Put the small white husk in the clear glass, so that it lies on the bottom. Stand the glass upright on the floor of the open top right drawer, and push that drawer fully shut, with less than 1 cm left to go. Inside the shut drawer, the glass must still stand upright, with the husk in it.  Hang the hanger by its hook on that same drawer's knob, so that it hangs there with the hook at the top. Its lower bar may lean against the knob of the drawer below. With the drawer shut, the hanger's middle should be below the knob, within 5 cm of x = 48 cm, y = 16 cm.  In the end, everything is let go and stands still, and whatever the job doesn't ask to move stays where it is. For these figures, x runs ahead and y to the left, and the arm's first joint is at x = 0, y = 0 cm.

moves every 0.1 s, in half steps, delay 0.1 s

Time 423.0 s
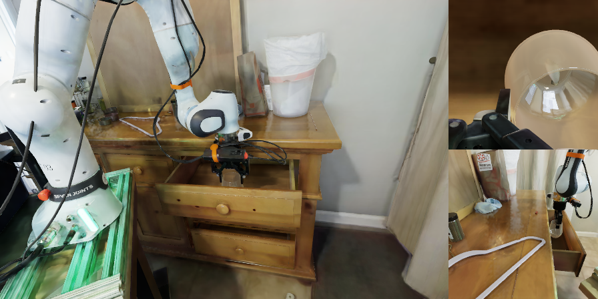C527 R491626422499600500403499526077e445463397

R504530502
R503528500
R503524500
R503518500
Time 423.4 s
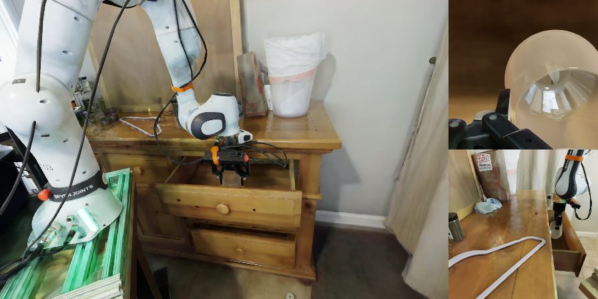C527 R491628422499600500403499526077e446464397

R503514500500498497514
R503512500500498497510
R501512502500498497510
R500512500500498497505
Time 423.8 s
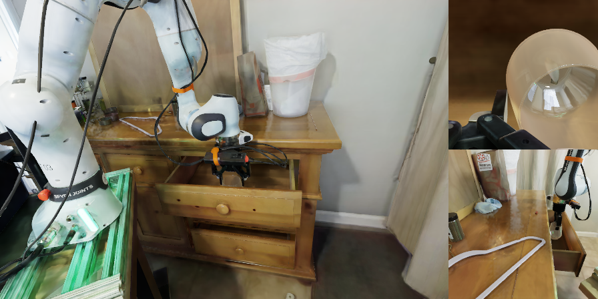C527 R491629422499600500403499526084e447465398

R499512498
R496510498
R497504500
hold
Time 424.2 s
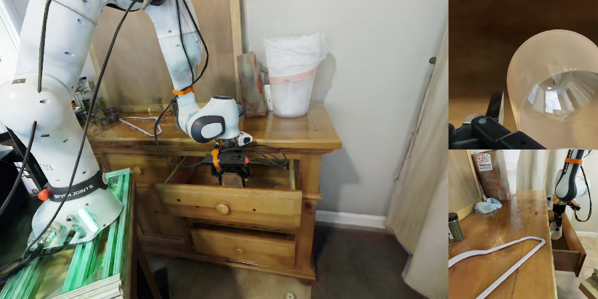C527 R491630422500600500403500525087e447466398

hold
hold
R502496499
R502498496
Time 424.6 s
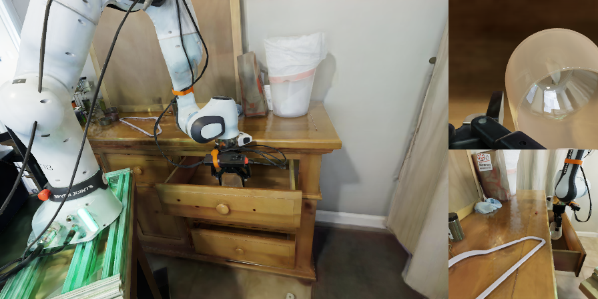C527 R491631422500600500403500524087e447466399

R500498497
hold
hold
hold
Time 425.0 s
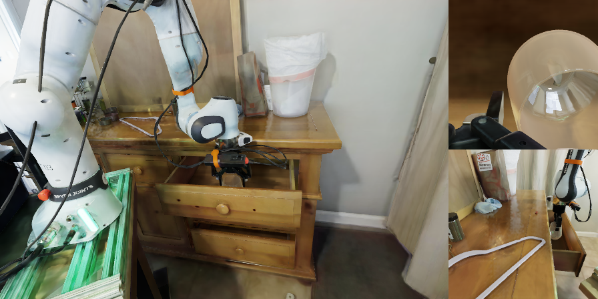C527 R491631422500600500403500525087e447466398

hold
R497480497
R496464495
R494442492
R487426488
R482398476
R480378467
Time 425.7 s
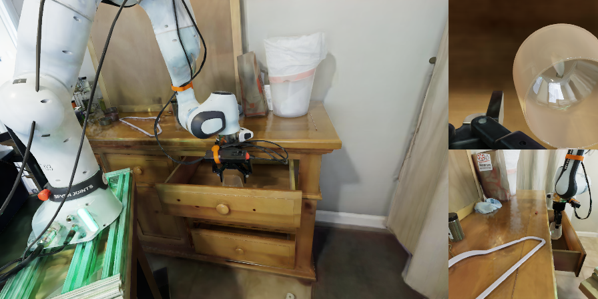C527 R493625422501600500403501525087e444462396

R489390444504506502491
R501408423510512502491
R503436414511514501494
R512462406513516502488
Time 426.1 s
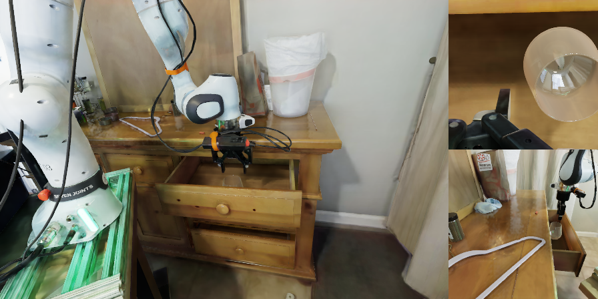C527 R495611417502600503404501529078e436453389

R516480408515516503488
R522490411517518501491
R514494436513512500500
R518496435514514498489
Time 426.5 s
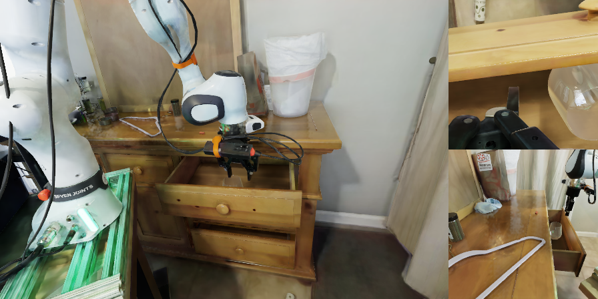C527 R499609403502599510408498539065e436451379

R524496435514514498489
R532498426517518499492
R527500438513512497500
R529520444517518499493
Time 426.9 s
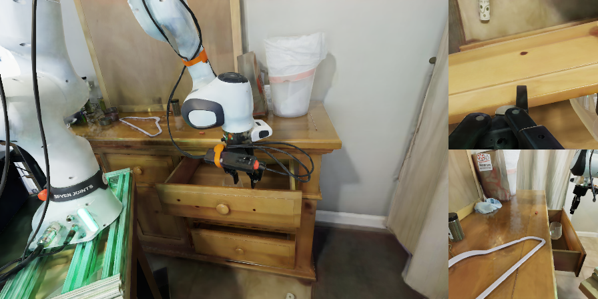C527 R502608392503599516412495547054e438451371

R528540450523522499493
R527544461523520499495
R524568472524520501500
R519586489526522499500
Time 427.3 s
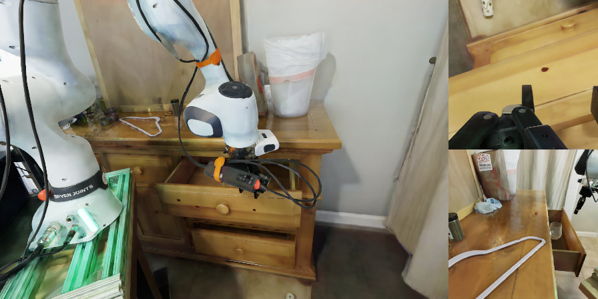C527 R505611384506597525417491556047e442454362

R514592504526522499500
R514602514528522500500
R517604520531524500500
R521580519527520498500
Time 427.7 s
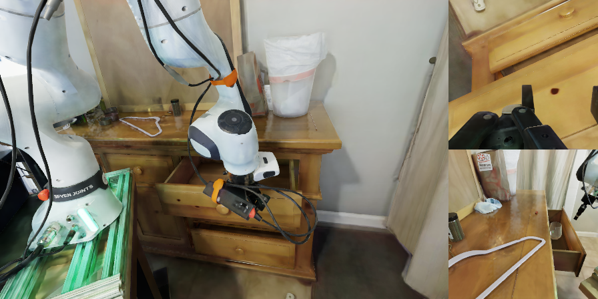C527 R504623383507594534424483563047e450464348

R526554528520514496500
R532530538516508494500
R536510548510504494500
R535500551508502494500
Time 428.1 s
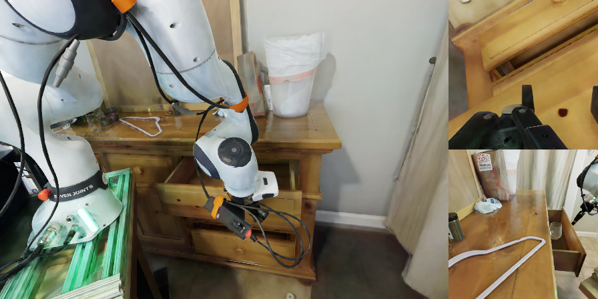C527 R504632386509590542429476566047e455476336

R533496558508502494500
R533498564509502495500
R535500578510502494500
R540500597513502494500
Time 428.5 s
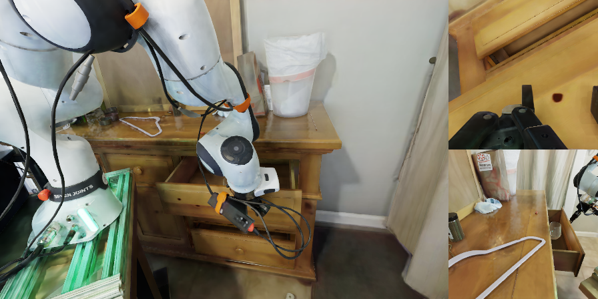C527 R507632392510589545428476565047e457480335

R543500610516504494500
R544500617517504496500
R545500619517504496500
R545500619516504497500
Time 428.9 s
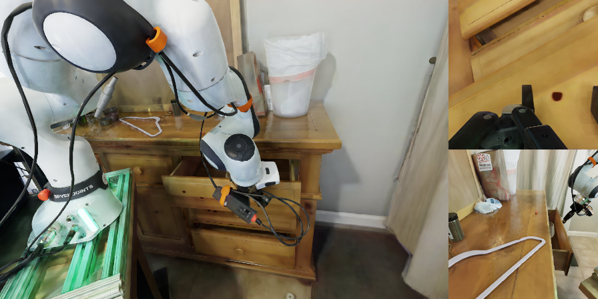C527 R510632405512586549427474563047e461485336

R544500617516504497500
R544500617515506496500
R543500616515506496500
R542500611517506496500
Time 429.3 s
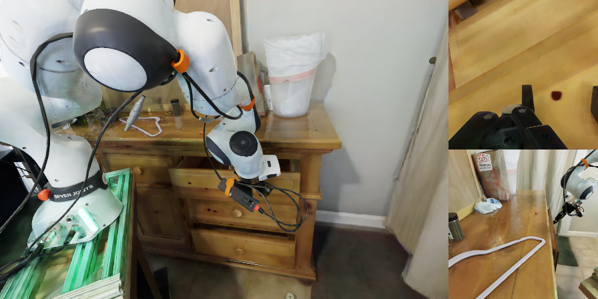C527 R514633419513583554427472562047e465491339

R537500587515504496500
R533500574513504497500
R533498564510504497500
R532496557507504496500
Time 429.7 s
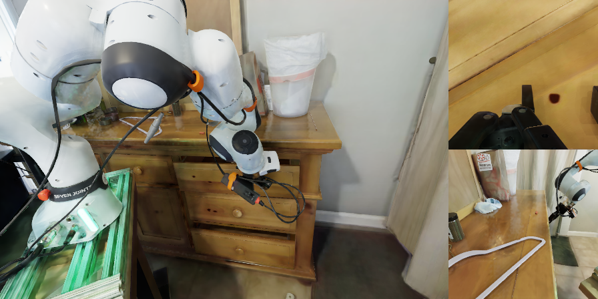C527 R516634430514581558427469561047e468498341

R534494555505502496500
R532492554505502496500
R531492549
R529492544
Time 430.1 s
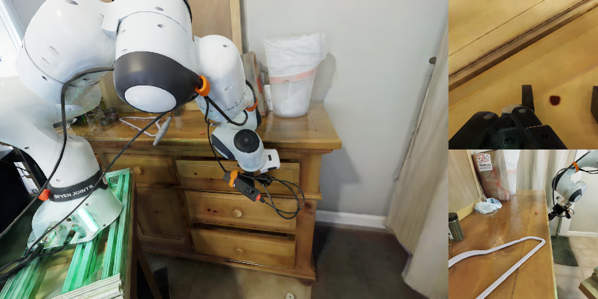C527 R517634435514580558427468560047e469500344

R529492538
R528492536
R527492535
R527492532
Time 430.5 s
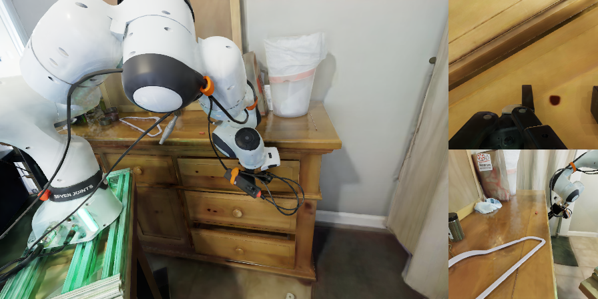C527 R518634439514580559427468560047e470501347

R525492526
R524492522
R523492518
R523492515
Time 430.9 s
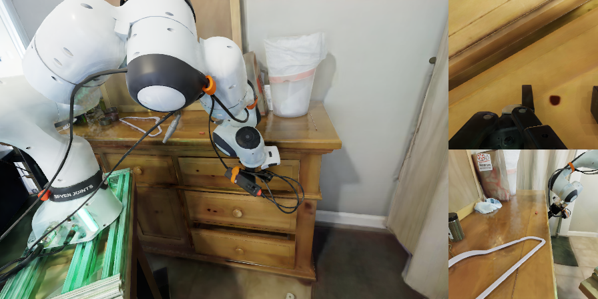C527 R519634441514580559427468560047e471501348

R523492515
R523492515
R521492516
R521492516
R514486488
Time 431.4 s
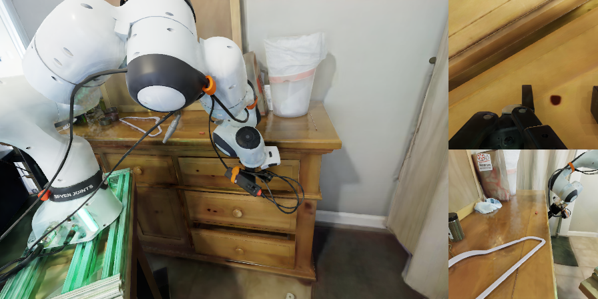C527 R519634441514580559427468560047e471501348

R506480458
R499474430
R493472430
R480466420
R470460415
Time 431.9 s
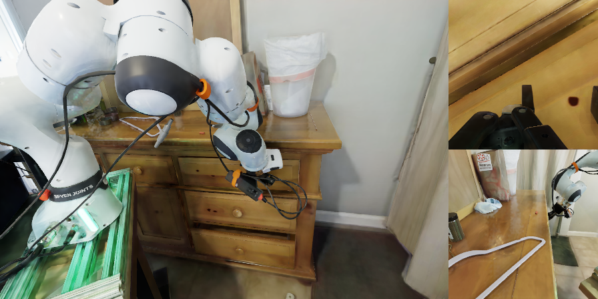C527 R520634433516579559429468562047e469500342

R465454409
R468456425502494499500
R462428424493494501500
R457400421484492503500
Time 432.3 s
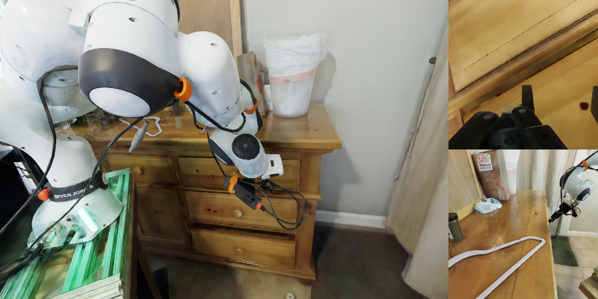C527 R518631422517579559430468563047e464496335

R454362436470492507500
R452334449458494512500
R456364461461496509500
R471348459451498504500
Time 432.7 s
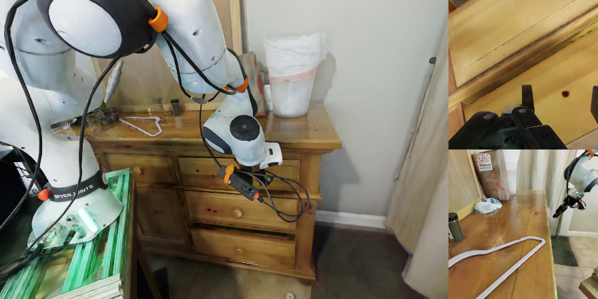C527 R513619417511584553429469563047e457477342

R476330460450500506500
R464322457447502511500
R464360460458502506500
R456360461458504506500
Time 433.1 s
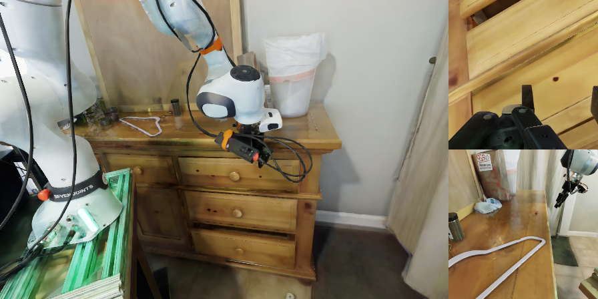C527 R513598416507594534428481567047e440453366

R439376471459506511500
R426380481455510515500
R417406504465518511500
R414430523477524507500
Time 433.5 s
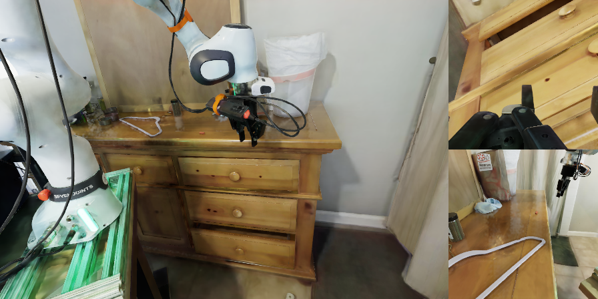C527 R507579417503599516430491571047e420443374

R415456530485526504500
R431478511490520503500
R431488514491520502500
R430492520491522502500
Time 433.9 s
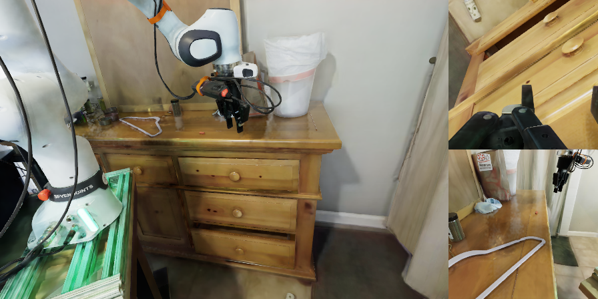C527 R498572425503599511438493578047e408440377

R422492532493526504500
R434494524494520502500
R431492527494522502500
R429490528494524502500
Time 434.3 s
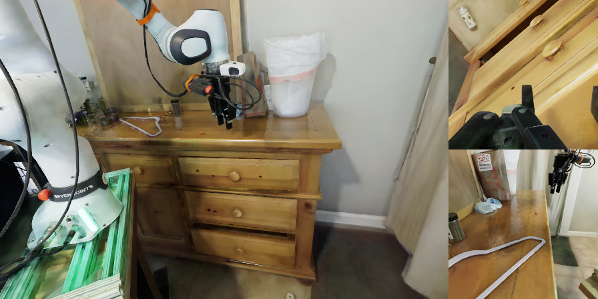C527 R489571433503600509445494583047e403439378

R423490536495526504500
R435492526494520502500
R435490526496522501500
R434492527494524502500
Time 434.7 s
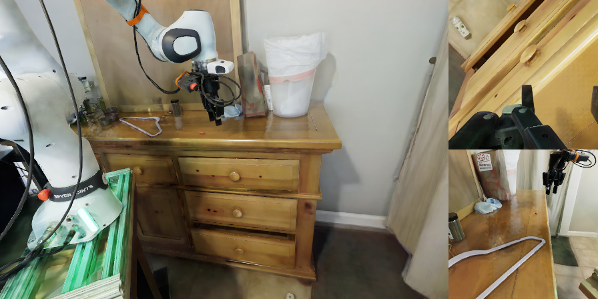C527 R481569442503600508453494588047e399439379

R427492535495526504500
R438494523494522502500
R438492526494522502500
R437492527494524502500
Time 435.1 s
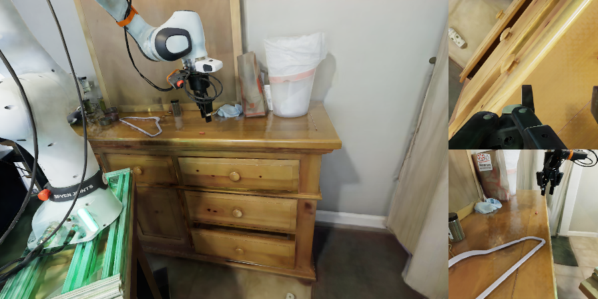C527 R472568450503600508462494592047e395439380

R432492537495526504500
R444492526497522503500
R443492532497522503500
R443492535495524504500
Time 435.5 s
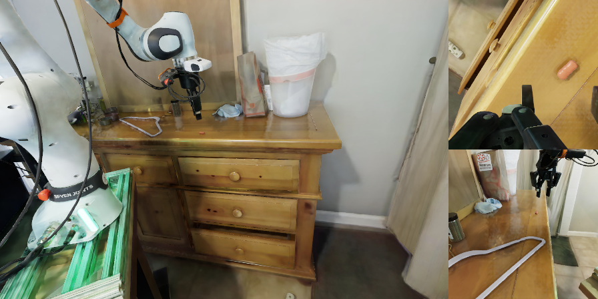C527 R463567457503600507471494596047e391439381

R435492544495526504500
R447494534495520504500
R447496537494522502500
R446498538494524502500
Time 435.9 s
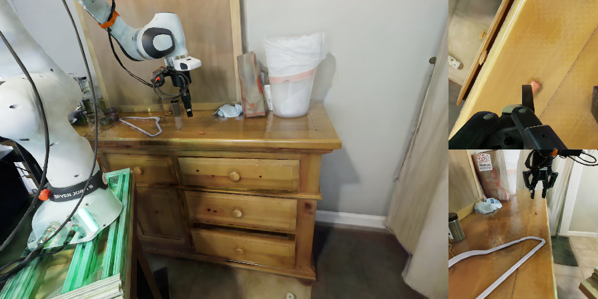C527 R454566465504600507481494598047e389439382

R439498546493526504500
R453500534493520504500
R453504537493520504500
R453508540494522505500
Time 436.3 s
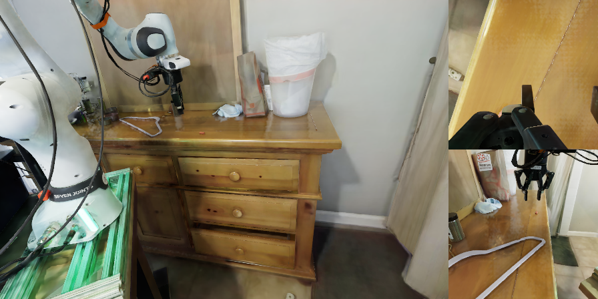C527 R444565473504600507491494599047e388440383

R445510549494524505500
R458510538494520505500
R458510540494520505500
R458510543492522506500
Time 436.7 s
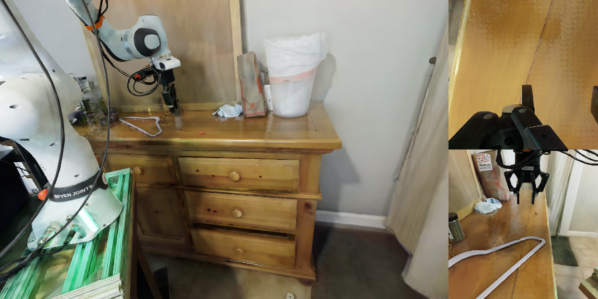C527 R435565481504600506501494600047e391440384

R449512551492524506500
R460510542494520505500
R458512546495520507500
R455512549495522507500
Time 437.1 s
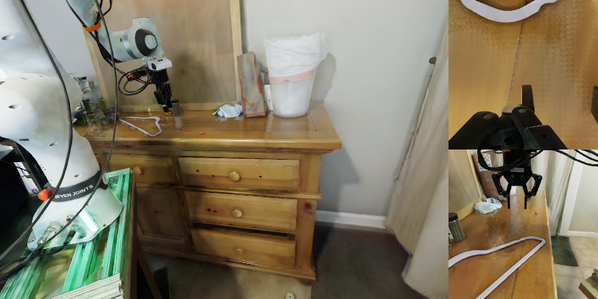C527 R427566489504600505510495599047e399441387

R444514555494524508500
R452512546494520508500
R453514547494520508500
R453516550494522505500
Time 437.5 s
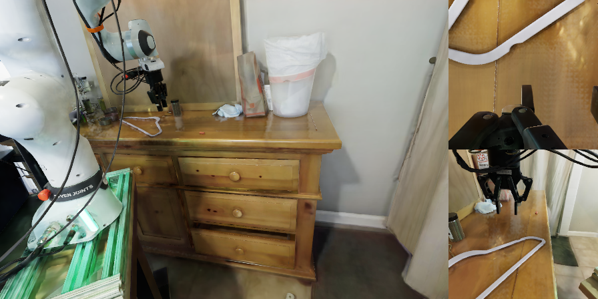C527 R418566497503600505520495598047e409443391

R448516557493524504500
R458514546493520504500
R458516549493520504500
R459516553494522502500
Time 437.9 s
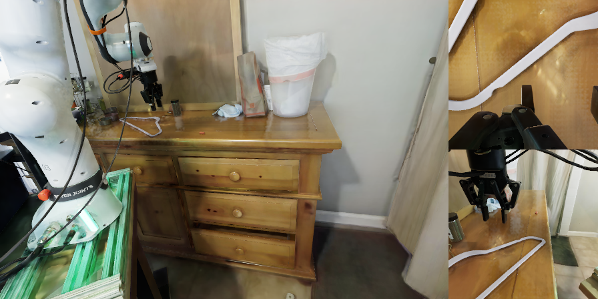C527 R409567505501600504530496595047e415447397

R454516560493526501500
R465516548494520500500
R467522554494520500500
R471530561494522500500
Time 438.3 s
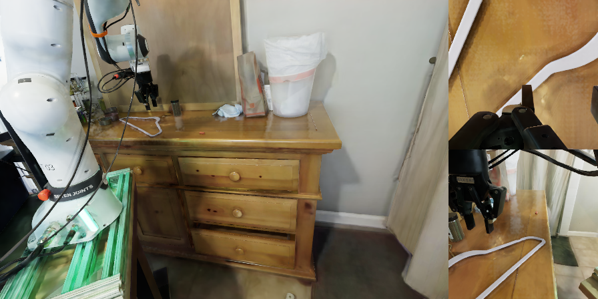C527 R400568512500600503539497592047e418451405

R471534569494524500500
R479532559494520500500
R491536555494516500500
R504538549494514500500
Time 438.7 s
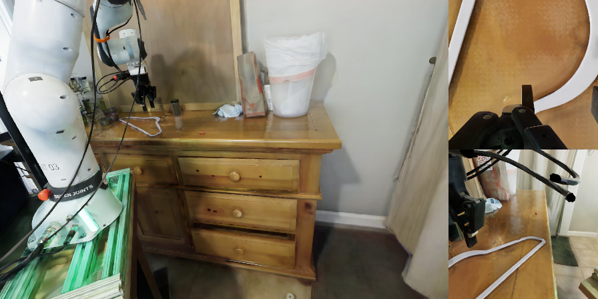C527 R393571521500600502548498588047e418457413

R512536545494512500500
R514534538496510498500
R513530534496508498500
R512524527497508497500
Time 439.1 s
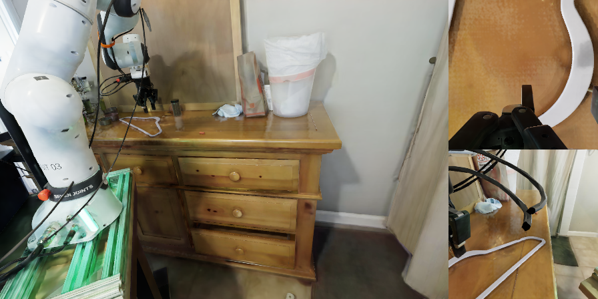C527 R392576527498600502552499585047e419462419

R512520521496506495500
R514518520496506495500
R515516518496506495500
R515516518496506495500
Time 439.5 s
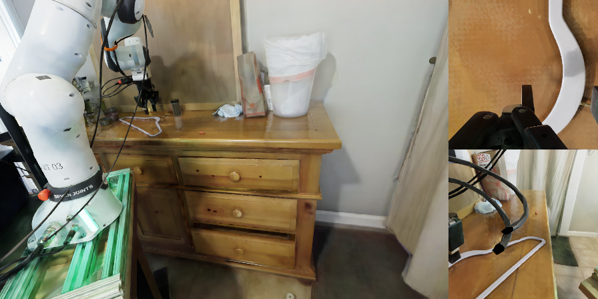C527 R392578530498600501554500584047e420465423

R514514514496504495500
R516510510496504495500
R517508504
R518506503
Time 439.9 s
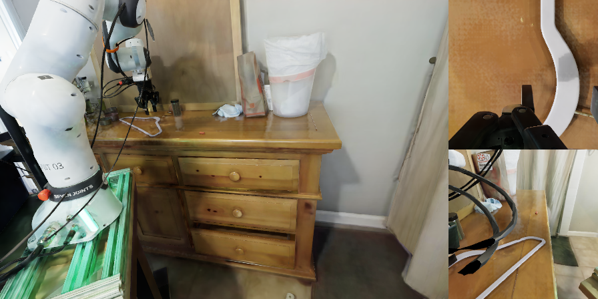C527 R391580532498600501555500584047e419467424

R520504502
R518504500
R514504501
R508504501
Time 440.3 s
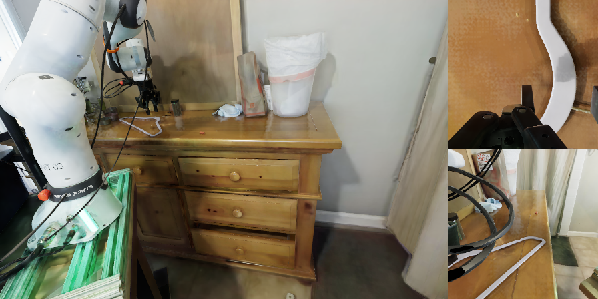C527 R393580532499600500556500583047e420468425

R503502500
hold
hold
hold
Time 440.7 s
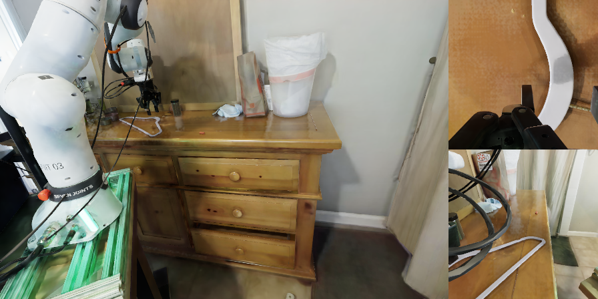C527 R394580532500600500556500583047e420469425

hold
R500510503
R499518508500502500500
R496524511
R496522511
R496520511
R498518510
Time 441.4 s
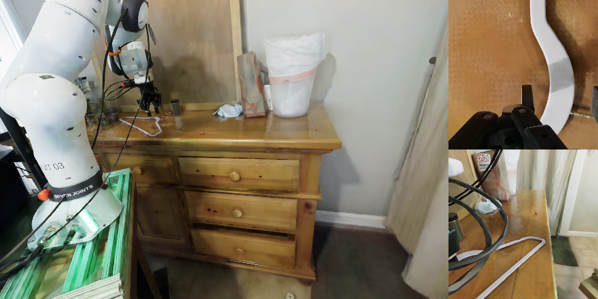C527 R393583533501600499557501583047e420470427

R499516508
R498518507
R498518507
R496518508
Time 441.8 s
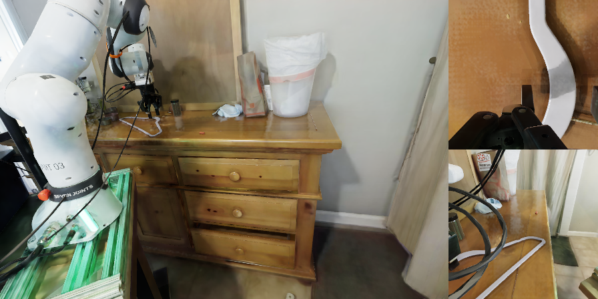C527 R393585533501600498557501582047e420471428

R496512508
R496508508505502503500e493498501
R498504510505502503500e492496499
R496500508
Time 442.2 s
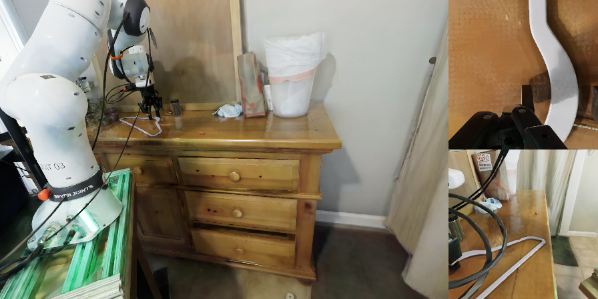C527 R394587533501600498557501582047e419472429

R494496505
R493494504
R493494501
R496496498
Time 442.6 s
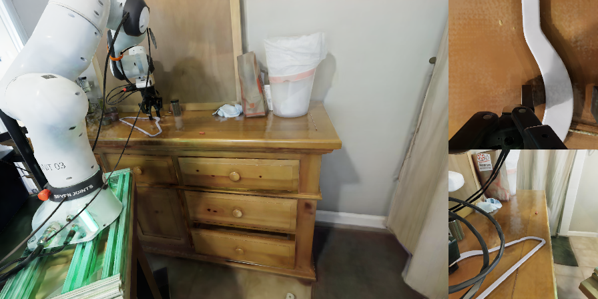C527 R393588534501600499557500582047e419472429

R499496496
R500496494
R502496493
R502498493
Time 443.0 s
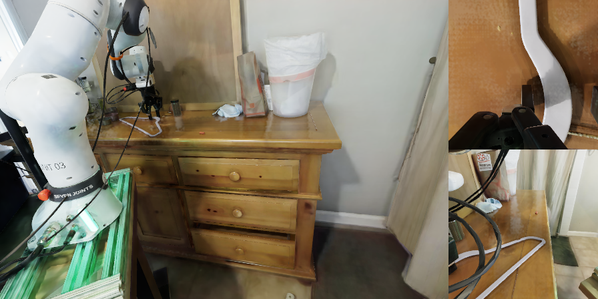C527 R393587535499600500558500581047e419472429

R501500492
R499502493
R500502494
hold
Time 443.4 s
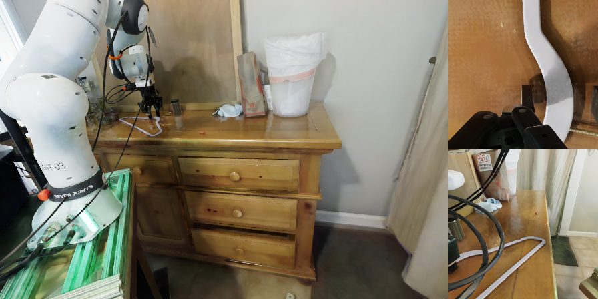C527 R393587534500600500557500582047e418472429

hold
hold
hold
R500500500500500500460
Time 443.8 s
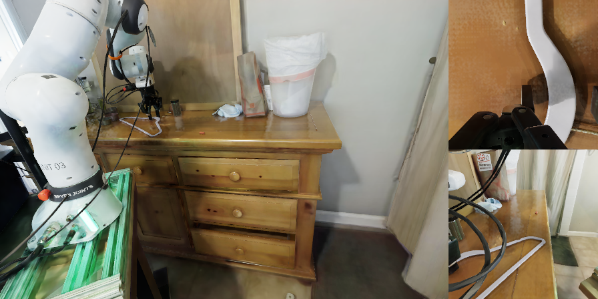C527 R393587534500600500557500582047e418471428

R500500500500500500460
R500500500500500500460
R500500500500500500465
R500500500500500500474
